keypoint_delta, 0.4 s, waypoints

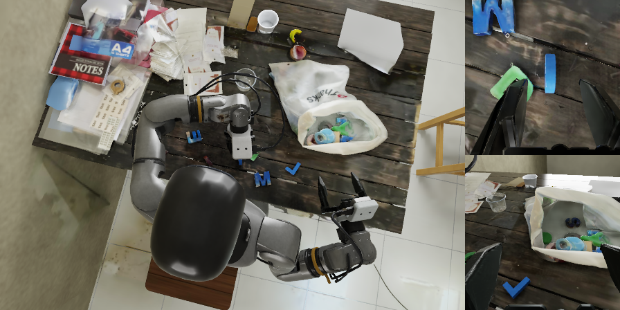R 265 641 41, -15 25 96, 99 7 14, 82. L 21 735 127, 4 87 -48, -100 0 -8, 41. Camera 800, 0 99 16, 100 0 0

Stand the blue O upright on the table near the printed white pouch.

R500500500 L504498506504498496495497495
